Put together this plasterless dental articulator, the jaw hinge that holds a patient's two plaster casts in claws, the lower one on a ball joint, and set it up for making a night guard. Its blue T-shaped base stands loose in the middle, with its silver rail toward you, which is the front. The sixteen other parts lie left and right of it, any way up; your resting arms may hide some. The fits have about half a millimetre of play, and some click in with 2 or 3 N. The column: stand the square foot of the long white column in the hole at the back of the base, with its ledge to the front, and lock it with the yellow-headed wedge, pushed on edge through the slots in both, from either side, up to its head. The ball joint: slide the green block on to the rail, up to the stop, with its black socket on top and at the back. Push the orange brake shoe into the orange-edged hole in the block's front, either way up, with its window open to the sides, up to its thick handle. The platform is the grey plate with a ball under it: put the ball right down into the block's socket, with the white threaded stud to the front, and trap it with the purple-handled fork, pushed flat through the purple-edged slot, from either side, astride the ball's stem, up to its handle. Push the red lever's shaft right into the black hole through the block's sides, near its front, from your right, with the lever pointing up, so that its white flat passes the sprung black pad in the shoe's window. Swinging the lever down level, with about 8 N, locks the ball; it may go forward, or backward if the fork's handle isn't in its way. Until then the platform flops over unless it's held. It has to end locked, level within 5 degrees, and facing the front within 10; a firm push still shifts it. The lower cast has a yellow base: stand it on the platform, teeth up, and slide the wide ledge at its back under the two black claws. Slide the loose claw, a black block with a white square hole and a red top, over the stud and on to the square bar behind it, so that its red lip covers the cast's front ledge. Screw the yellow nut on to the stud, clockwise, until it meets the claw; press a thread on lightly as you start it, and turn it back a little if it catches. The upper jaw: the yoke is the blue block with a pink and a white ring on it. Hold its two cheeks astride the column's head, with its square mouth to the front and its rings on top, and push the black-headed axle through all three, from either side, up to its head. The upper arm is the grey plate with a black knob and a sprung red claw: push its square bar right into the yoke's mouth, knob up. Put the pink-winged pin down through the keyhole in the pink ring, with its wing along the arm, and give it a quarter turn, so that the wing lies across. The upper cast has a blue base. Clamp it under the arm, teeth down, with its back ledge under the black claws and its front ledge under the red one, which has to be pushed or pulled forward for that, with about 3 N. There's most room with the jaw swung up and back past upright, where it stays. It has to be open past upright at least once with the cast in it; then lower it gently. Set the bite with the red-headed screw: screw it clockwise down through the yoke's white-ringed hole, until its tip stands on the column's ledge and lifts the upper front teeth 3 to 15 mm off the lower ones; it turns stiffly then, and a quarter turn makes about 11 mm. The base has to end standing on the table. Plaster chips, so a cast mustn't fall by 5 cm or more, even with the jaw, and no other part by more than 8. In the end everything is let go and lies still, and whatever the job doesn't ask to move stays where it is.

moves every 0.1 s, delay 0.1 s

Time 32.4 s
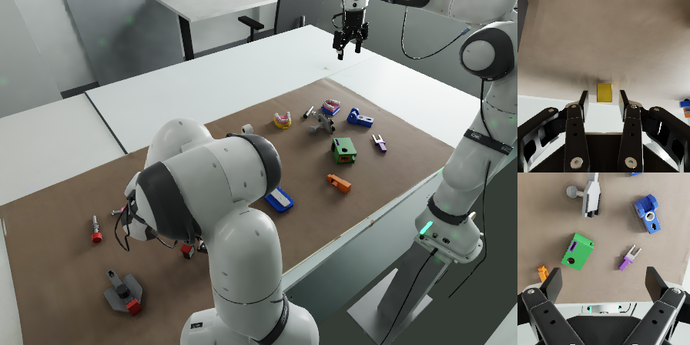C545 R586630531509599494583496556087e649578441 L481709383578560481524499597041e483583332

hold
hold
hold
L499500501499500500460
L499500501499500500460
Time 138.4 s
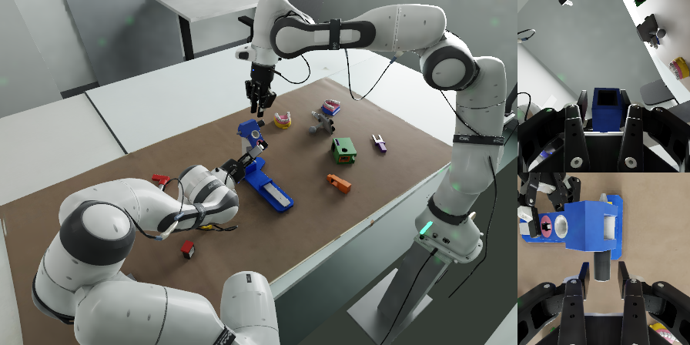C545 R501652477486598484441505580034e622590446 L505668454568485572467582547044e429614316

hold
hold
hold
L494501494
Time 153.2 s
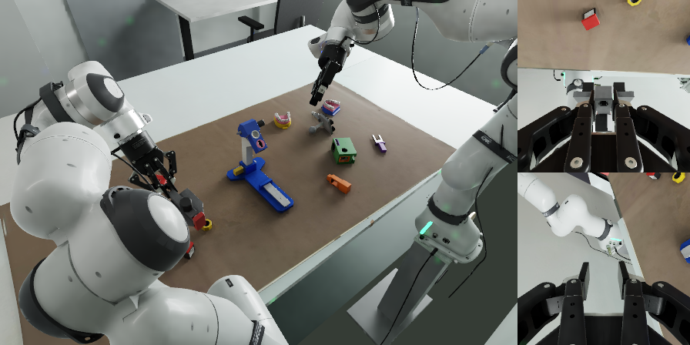C545 R543621444461548421484581557034e658575421 L445651386549579464569490571021e452589302

R510496476487503496500 L525473517503497499490
R509496473484503496500 L529469521504497498490
R508496478488502497500 L522473516503498499490
R506497479492501497500 L523472518503498499490
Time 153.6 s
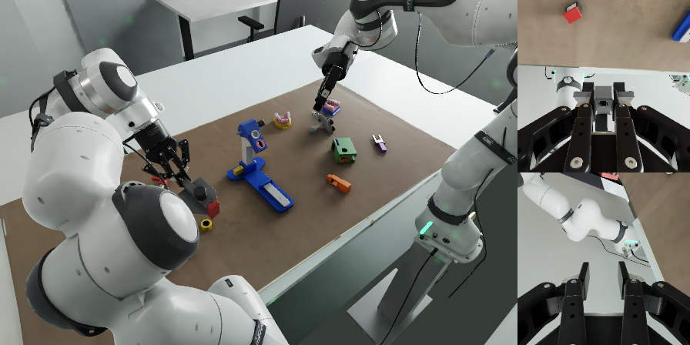C545 R544621439459538417488588547034e660575419 L454646391549580466569488572021e455587303

R503497480495500498500 L525470520503498499490
R501496478496500498500 L530467524504497499490
R501495481 L523472520503498499490
R501495486 L525472521503498499490
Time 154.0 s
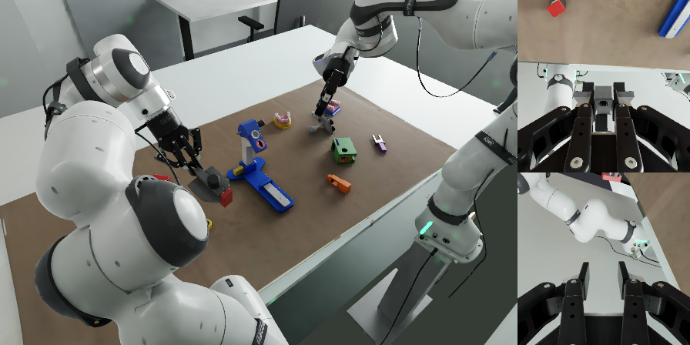C545 R545622435459534416490590542034e661575418 L462640396549581468568487572021e457586305

R501495490 L527471522504498498490
R500495493 L532468525504498498490
R500495493 L524472520504498498490
R500496494 L526471520503498499490
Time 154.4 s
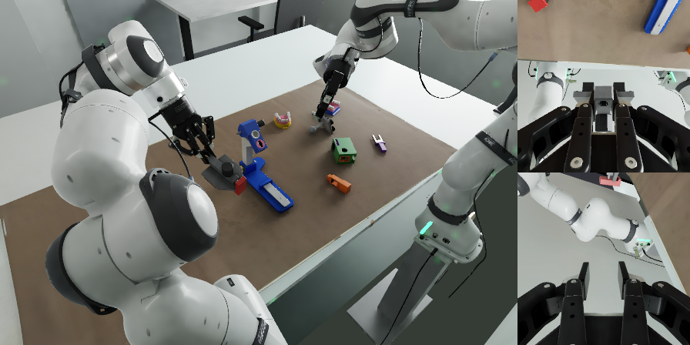C545 R545622433459534415490591541034e661575417 L470635402549582471567486573021e460585307

R500497496 L528470522504498499490
R500499498 L533468525504498499490
L525472520504498499490
L526472521504498499490
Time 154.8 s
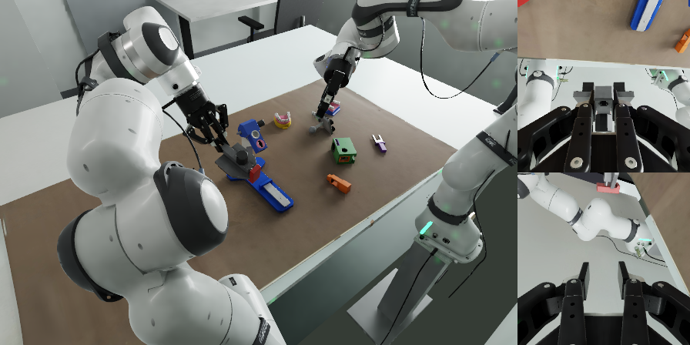C545 R545621432459534415491591541034e662575416 L479630407549583473567485573021e463584310

L528471522504498498490
L533469525505498498490
L525473520504498498490
L526474521504498499490
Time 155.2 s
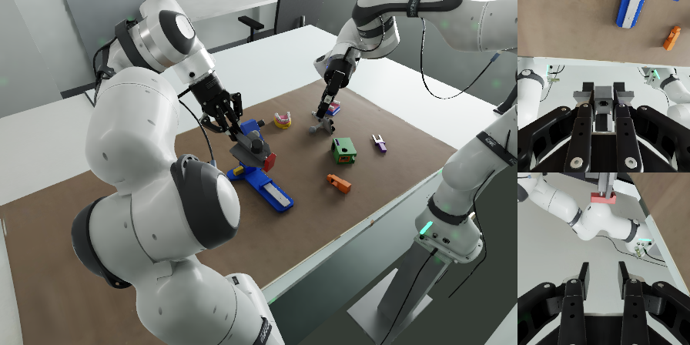C545 R545621432459534415491591541034e662575416 L488625412548584476566483573021e467583313

L528474523504498499490
L533472526505497499490
L525475521504498499490
L528476521505498499490
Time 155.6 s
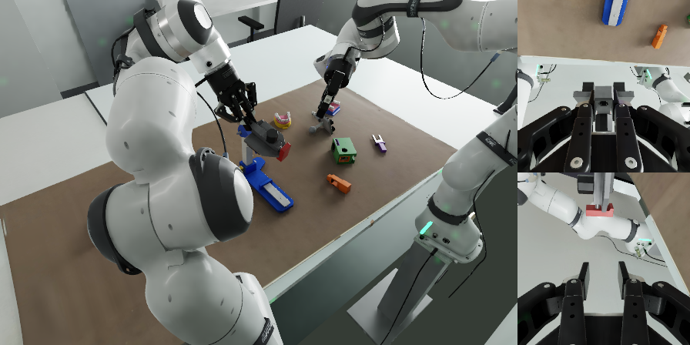C545 R545621432459534415491591541034e662575416 L498621418548585478566481573021e471582317

L530476522505497499490
L533476523506497498490
L526479519505497498490
L523483517505498499490
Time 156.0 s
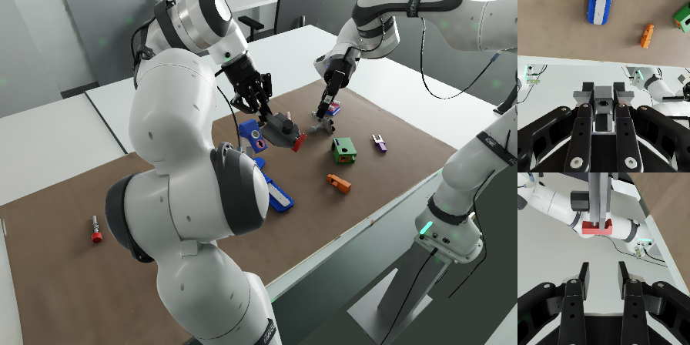C545 R545621432459534415491591541034e662575416 L508618423548586482565479573021e476581319

L519485514505498499490
L518486513505498498490
L517487511504498497490
L515487509504498497490
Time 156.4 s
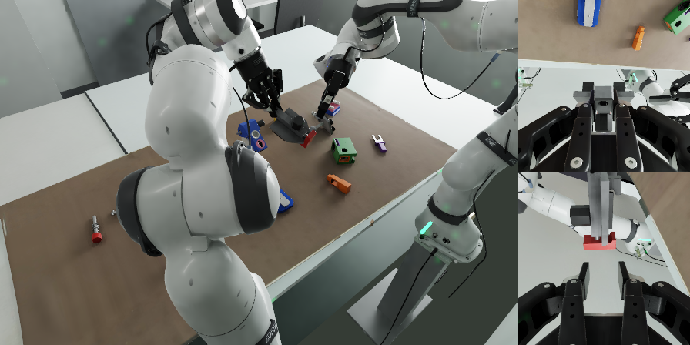C545 R545621432459534415491591541034e662575416 L513617426546587485565478573021e479580320

L512490507503498497490
L511493505502498497490
L509496504502499497490
L507498503502499497490
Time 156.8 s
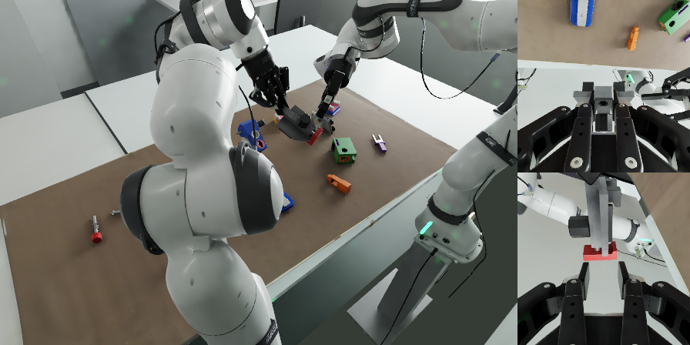C545 R545621432459534415491591541034e662575416 L518617428546588488564477573021e480580320

L506498503502499497490
L503496502501499497490
L501493501501499497490
L499491501501499496490
